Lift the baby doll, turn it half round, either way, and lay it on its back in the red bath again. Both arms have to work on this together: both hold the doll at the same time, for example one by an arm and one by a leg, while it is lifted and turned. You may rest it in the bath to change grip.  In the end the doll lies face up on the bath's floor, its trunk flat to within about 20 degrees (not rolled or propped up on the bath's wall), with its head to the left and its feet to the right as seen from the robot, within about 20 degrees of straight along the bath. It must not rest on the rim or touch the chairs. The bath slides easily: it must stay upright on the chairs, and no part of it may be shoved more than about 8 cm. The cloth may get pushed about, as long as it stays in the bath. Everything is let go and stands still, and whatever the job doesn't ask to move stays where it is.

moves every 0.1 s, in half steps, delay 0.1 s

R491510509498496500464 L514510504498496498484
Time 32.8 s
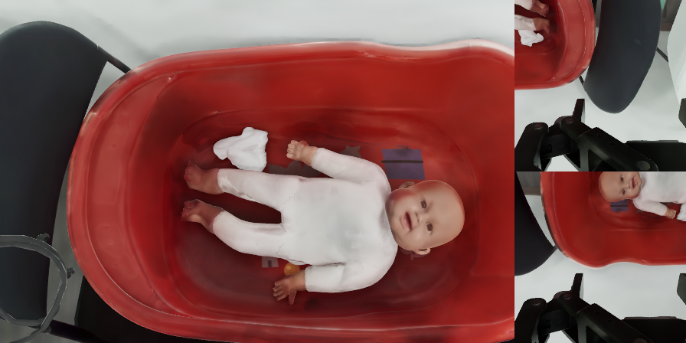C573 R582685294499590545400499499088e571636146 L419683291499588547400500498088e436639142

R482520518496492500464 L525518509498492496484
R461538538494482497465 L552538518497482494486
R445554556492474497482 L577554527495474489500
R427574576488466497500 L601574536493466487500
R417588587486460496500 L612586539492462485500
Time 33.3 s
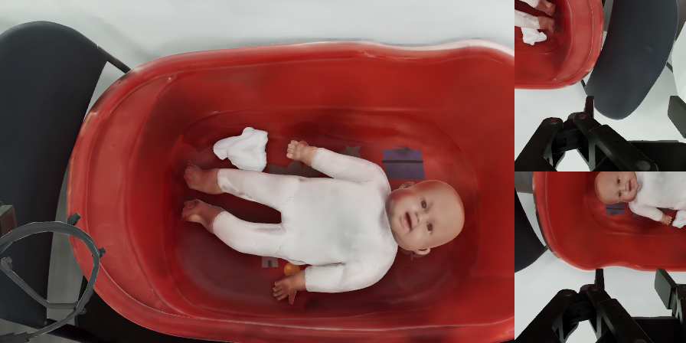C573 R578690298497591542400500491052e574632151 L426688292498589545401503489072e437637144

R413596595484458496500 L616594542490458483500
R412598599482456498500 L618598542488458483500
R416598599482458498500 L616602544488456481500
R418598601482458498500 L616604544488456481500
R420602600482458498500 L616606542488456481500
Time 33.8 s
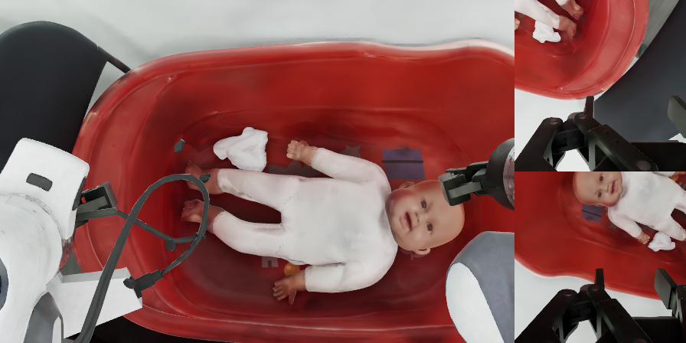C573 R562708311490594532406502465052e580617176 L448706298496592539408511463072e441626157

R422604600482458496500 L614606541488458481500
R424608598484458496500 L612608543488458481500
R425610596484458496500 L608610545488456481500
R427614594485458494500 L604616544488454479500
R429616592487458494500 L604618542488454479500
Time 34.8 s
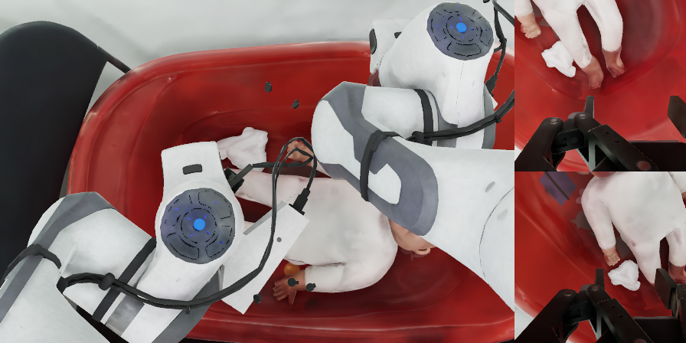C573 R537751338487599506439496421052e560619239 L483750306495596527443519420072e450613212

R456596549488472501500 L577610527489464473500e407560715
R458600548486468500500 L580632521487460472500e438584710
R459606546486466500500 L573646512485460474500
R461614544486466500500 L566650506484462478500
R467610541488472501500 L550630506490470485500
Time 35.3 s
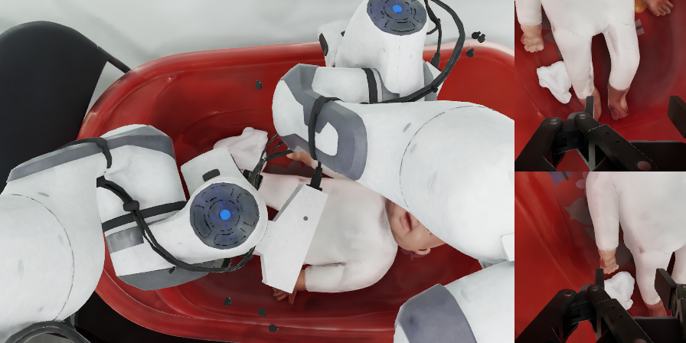C573 R529771344490599495457491410052e552632257 L495770309503598521467521408072e439622244

R474600533490476501500 L537608508493476489500e559572585
R483578528494486501500 L527578513499486494500e579548545
R487558523496492500500 L519556512502492498500
R492534517 L515532512504496500500
R494518515 L513516510
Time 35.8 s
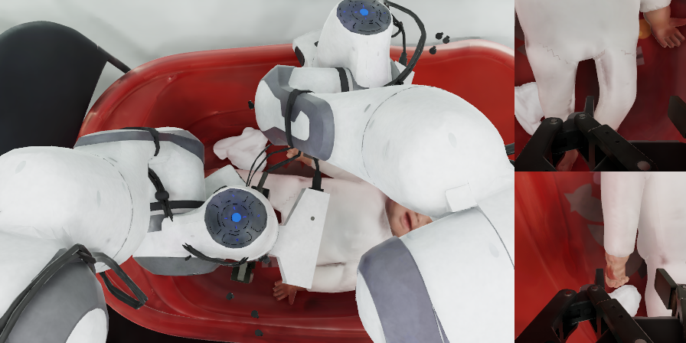C573 R525789348491599489467487407052e548645268 L500790308506598516479517404072e448634260

R497506512 L507504509e539502490
R499500510 L503500508e527500491
R499498508 L499498506
R499498506 L500496504
R499498506 L500496504
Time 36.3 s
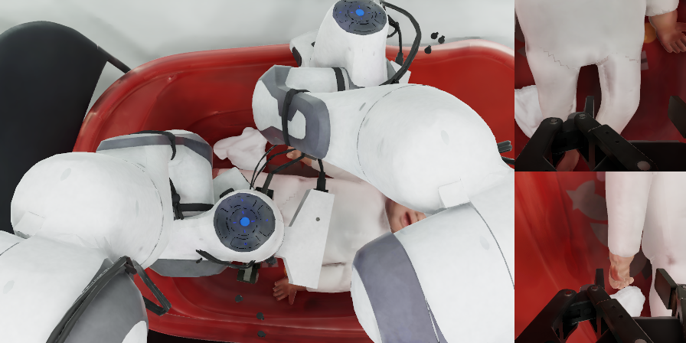C573 R524791349491599489467487406052e547647270 L501792308506598517480518404072e454636260

R502500504 L500496504
L500496502
hold
hold
hold
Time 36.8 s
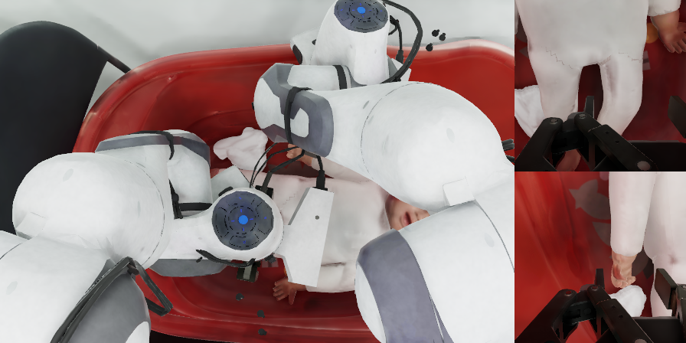C573 R525790350491599489468487406052e548648270 L501792309506598517480518404072e454636260

hold
L498496500
L496496500
L496496500
L498496500
L498496500
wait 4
L496500496
L498500496
hold
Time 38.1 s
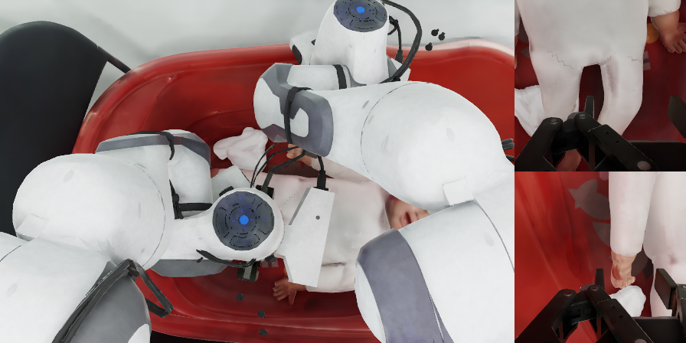C573 R524791350491599489468487406052e548648270 L501791309506598518480519404072e454635259

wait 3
R502506500 L498510502
R504512500 L498520504
R502528498 L499538508
R500542496 L503556510e562544517
R498554498 L511574511e578558523
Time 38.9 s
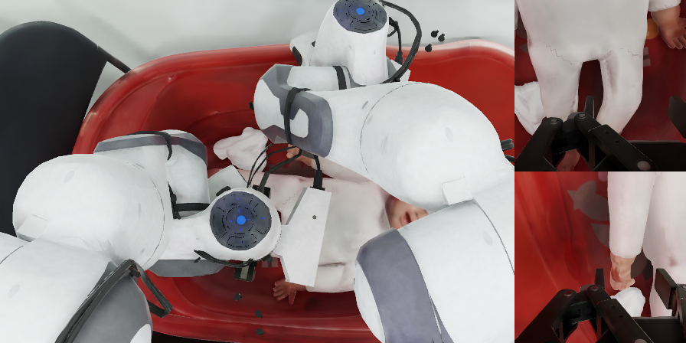C573 R525792349491599488468486406052e548649271 L500792309506598518480519404072e456636259

R496560502 L517586512
R491562505 L518592516
R491560507 L518594522
R491554507 L515588524e567582530
R491548507504502504500 L513582524e562576523
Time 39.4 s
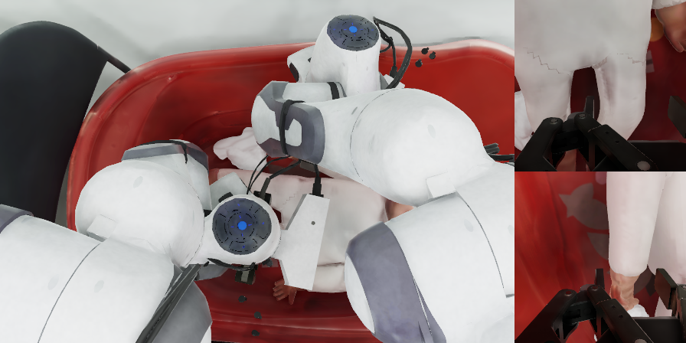C573 R525802347493599487468486406052e546654274 L500802310506598517480518404072e466643262

R493540509504502504500 L512572517
R493534509504502504500 L513564514
R493526507504502504500 L510554515
R491522505504502504500 L509548513
R492518503504502504500 L507542513
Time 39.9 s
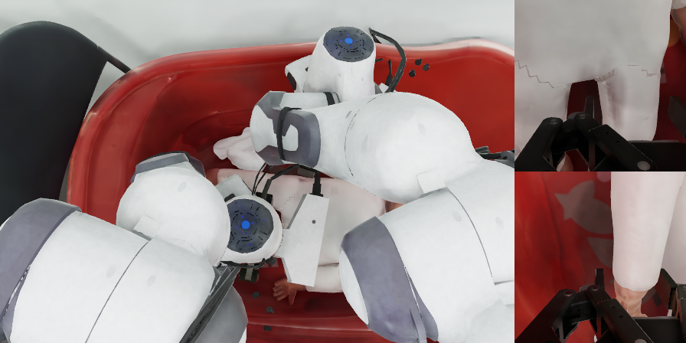C573 R524808347493599488468486406052e546658276 L501810312506598517481518403072e472650264

R492514499504502504500 L507538511
R492512499 L507534509
R494512499 L507530507
R494510497 L507528507
R496510498 L506526505
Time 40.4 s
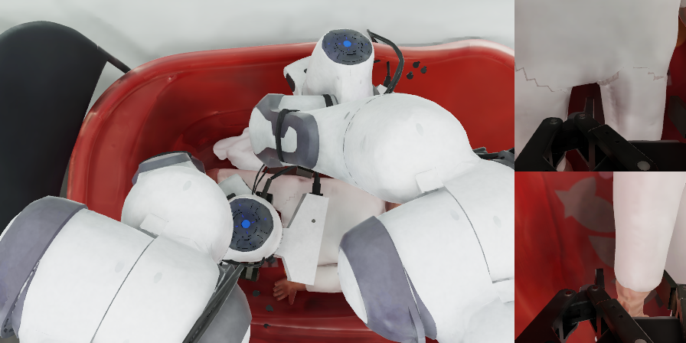C573 R524809347492599488469487406052e546659276 L502812313506598517481518403072e473653265

R496510498 L506526505e522526501
R496508498 L506524505
R496506496 L504520500
R499504494 L502512500
R499502494 L500502504
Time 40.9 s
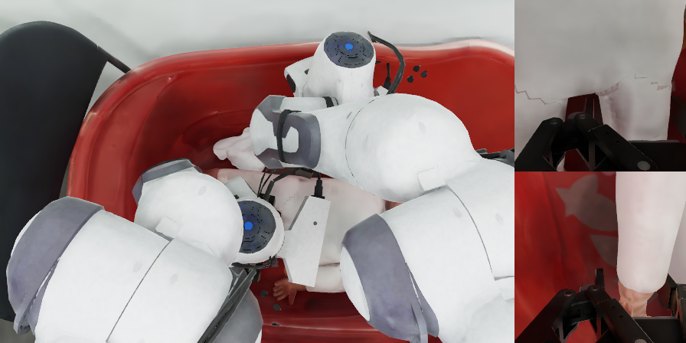C573 R523810347491599490468487406052e546660277 L502816313506598517480518404072e475655265

R499500494 L500494504
R499500494 L498492502
R499498494 L498492502
R498498496 L498492500
R498498496 L498494498
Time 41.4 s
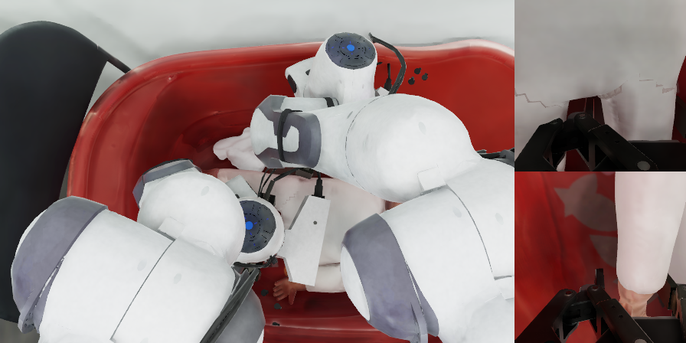C573 R523810347490599490468487406052e546660277 L502816313506598518480519404072e476656265

R498498496 L498494498
R498498496 L498494498
R498498496 L498494498
R498498496 L498494498
R498498496 L498494496
R498498496 L498496496
R498498496 L497498494
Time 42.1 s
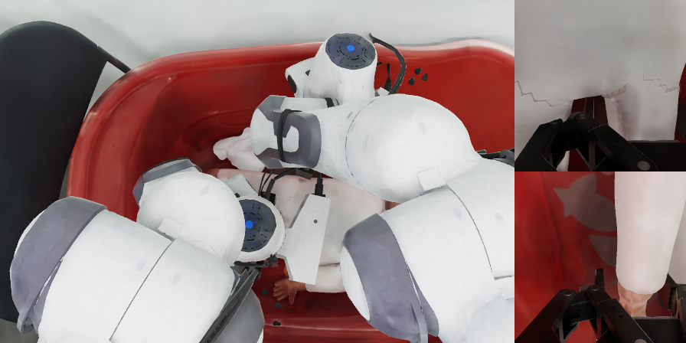C573 R523810347490599490468487406052e546660277 L503816314506598518480519404072e476656265

L497500494
L496500496
hold
hold
hold
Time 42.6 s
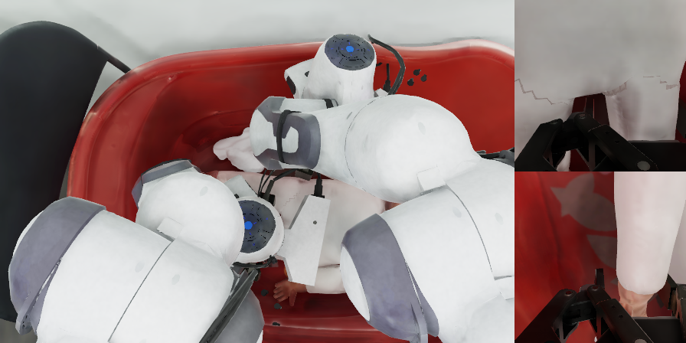C573 R523811346490599489468487406052e546660277 L502815313506598518480519404072e476655265

R502496500
R502496502
R502496502
R502498500500500500460 L500500500500502500460
R500498498500500500460 L500502500500502500460
R500498500500500500460 L500502500500502500460
R502496504502500500466 L502504500500500500460
R502498504500500500471 L502506500500500500460
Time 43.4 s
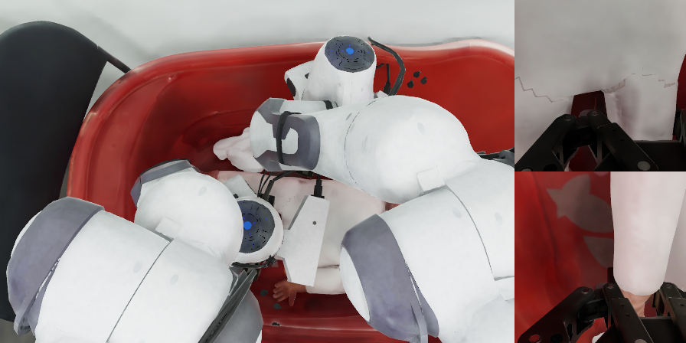C573 R523811346490599489468486406029e546660277 L502815313506598518479519404055e475655265

R500498504500500500473 L502506500500500500460
R500500504500500500474 L502506502500500500460
R500500504500500500474 L502508502
R500484504500500500475 L502496502
R500466504 L502482502
R500442504 L502464502
R500420502 L502444502
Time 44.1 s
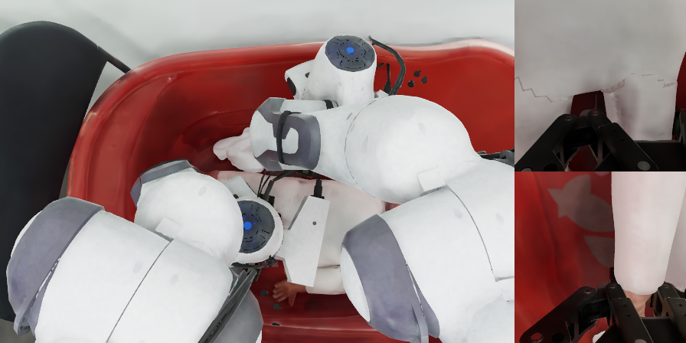C573 R523810346490599489468487406026e547658276 L502815313506598518479518404054e475654265

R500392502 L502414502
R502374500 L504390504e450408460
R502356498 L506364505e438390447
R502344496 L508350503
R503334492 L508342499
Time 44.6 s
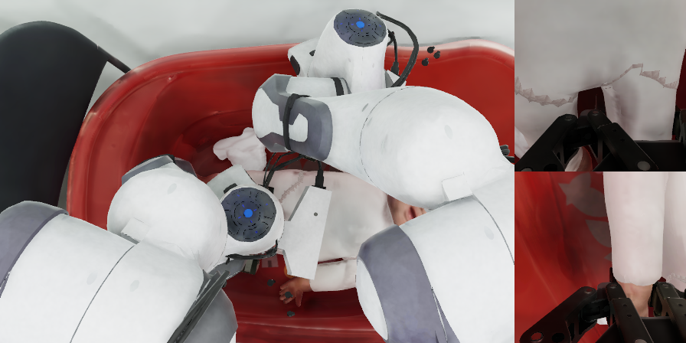C573 R522792347488599489468486406027e549648270 L502803314505598517479518404055e469645261

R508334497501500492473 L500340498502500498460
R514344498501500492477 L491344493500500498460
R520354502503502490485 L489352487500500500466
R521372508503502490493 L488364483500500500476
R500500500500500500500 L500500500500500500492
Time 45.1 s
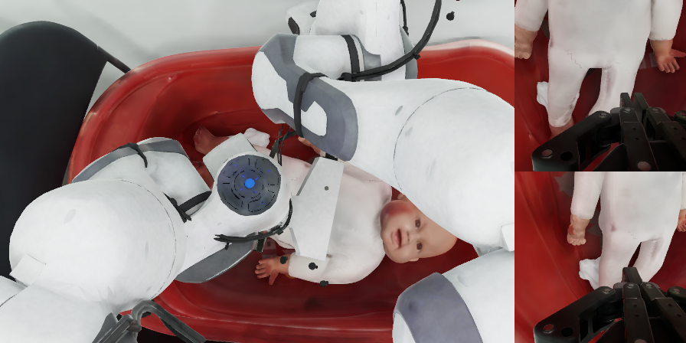C573 R520762345487598488469484406000e553632258 L503776316507598518479519404004e456628250

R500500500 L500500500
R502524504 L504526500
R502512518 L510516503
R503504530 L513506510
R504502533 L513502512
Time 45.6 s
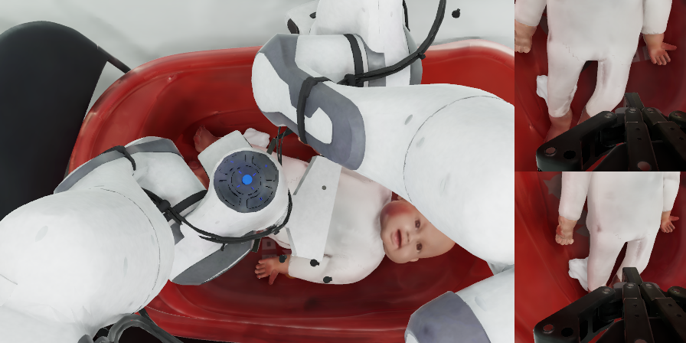C573 R520759341487598485470482406000e554629255 L502773314505599516478517404000e453624246

R504502533 L515502514
R504502533 L513502514
R503502530 L513502512
R501504524 L509504507
R500504518 L507504505
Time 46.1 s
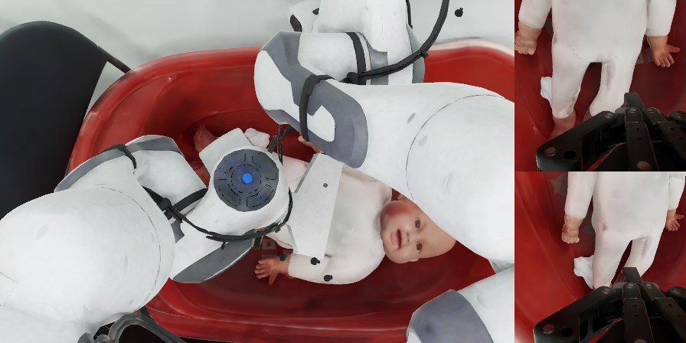C573 R520759343487598487469484406000e554629255 L503773316506598518478518404000e453625247

R499506512 L504504500
R499506506
hold
hold
R502496496
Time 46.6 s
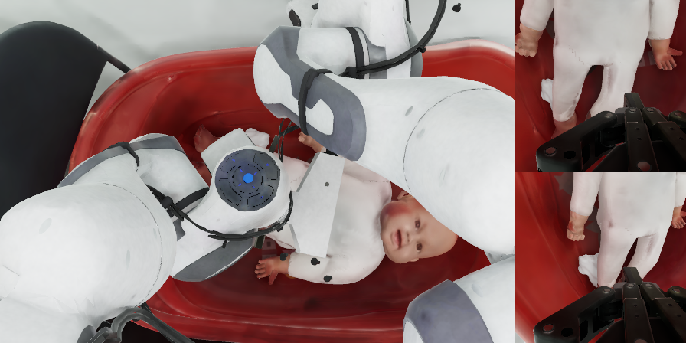C573 R520760345486598488469484406000e554631257 L503774316507598518479519404000e453625248

R504496496
R504496496
R508512501500502498540 L496506502500504500540
R513530506502506496540 L494516503500506500540
R520558514503512494540 L489532507500512500540
R528582519505518493538 L487548509500516500540
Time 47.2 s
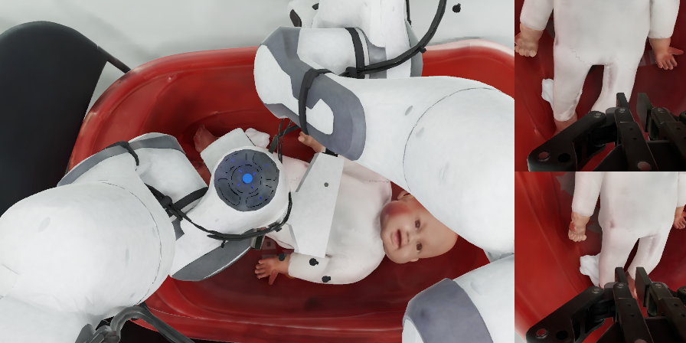C573 R520761346486598488468485406021e554632258 L503774316507598518478519404021e453626248

R532598522505522493525 L483558510500520500540
R531604524505524493513 L480564516500522502532
R531602526503524492500 L480566518500522502519
R529596528503524492500 L482564520500522502506
R525582529503522492500 L484556518500520500500
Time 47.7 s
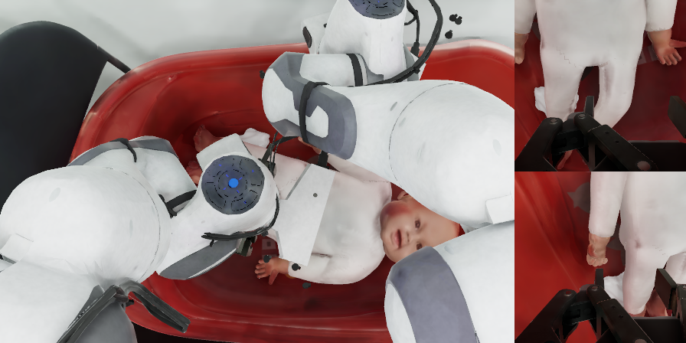C573 R526778350489599493458489410053e552639265 L501784317509598517469519407072e453631255

R521570529505520494500 L484548518502520500500
R513552524504516496500 L486536517502516502500
R510538519502514496500 L486526513502514502500
R507520513502512498500 L491514511502510502500
R503508510500510498500 L491508509502508502500
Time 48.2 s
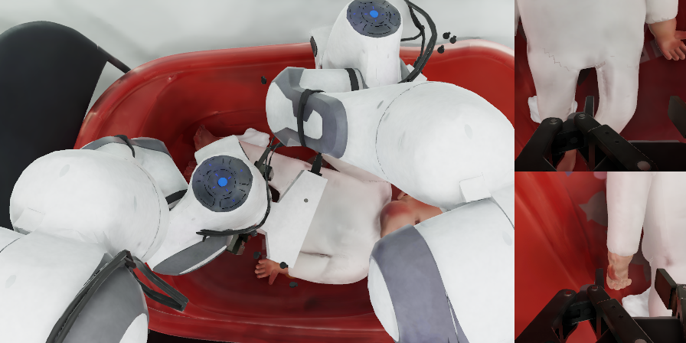C573 R529790353492600495451492413053e551646270 L499791318511598515462518409072e454636261

R503502508500508500500 L491504507502506502500
R501500506500508500500 L491504507502506502500
R504502502500506500500 L491504505502506502500
R504502500500506500500 L489504505502506502500
L491504505
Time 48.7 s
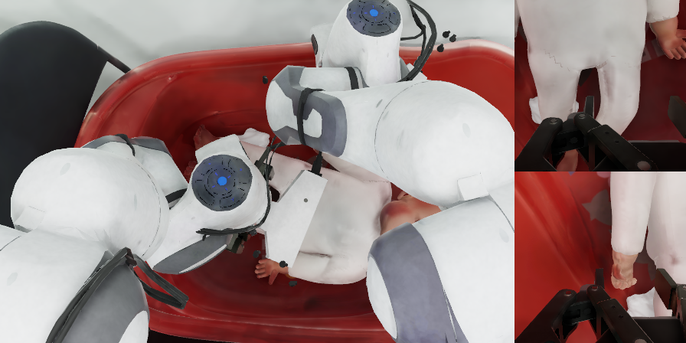C573 R529790354492600496450493414053e550647271 L499791319511598516461519410072e454637261

L496504502
hold
R496502500
R496500500
hold
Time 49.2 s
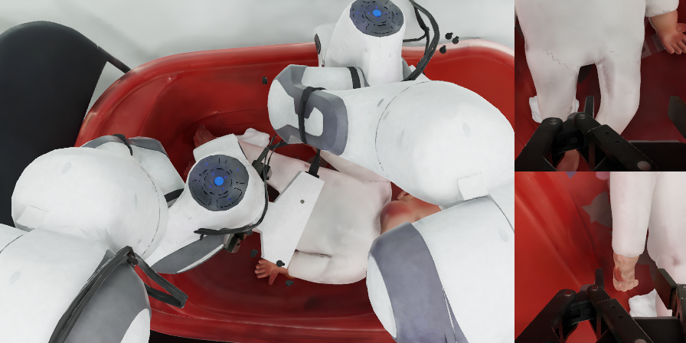C573 R530791354492600496448492415053e550647271 L498792319510598516459519411072e454637261

hold
hold
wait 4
R504508502 L502508504
R506516503 L503516506
R504532502 L505534511
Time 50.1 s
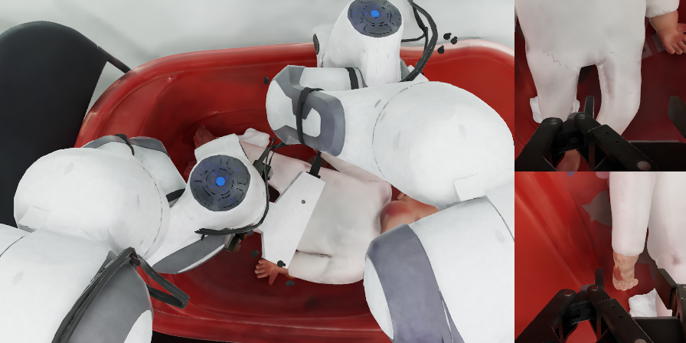C573 R530791354492600496448493415053e550648271 L498792319510598516459519411072e455638262

R502546500 L507550511
R498554502 L509562511
R496558502 L511568511
R492558503 L513570512
R490556503 L513568514
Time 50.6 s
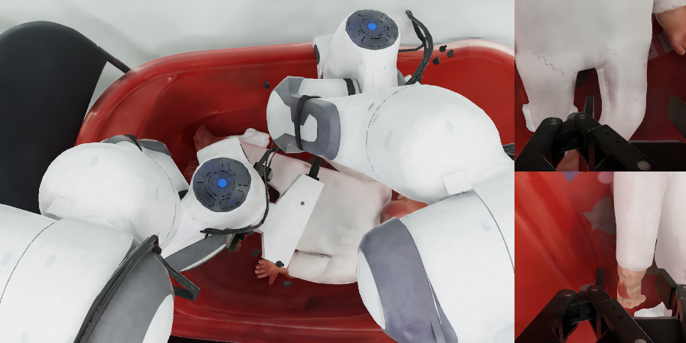C573 R531799354493600496448493415053e549652274 L498800321510598516458519411072e458644266

R488550503 L513560514
R490544503 L511554513
R491536505 L511544511
R493530507 L509538509
R491524505 L507530507
